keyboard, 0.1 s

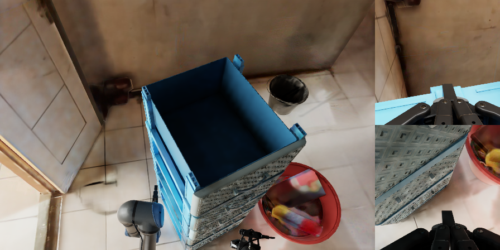R 287 1270 205, 12 88 45, 98 -4 -19, 0. L -154 1619 574, 1 -15 99, 7 -99 -15, 0. Camera 1845, 2 84 54, 100 -3 0

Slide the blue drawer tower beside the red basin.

R> x1 L> d2 w2
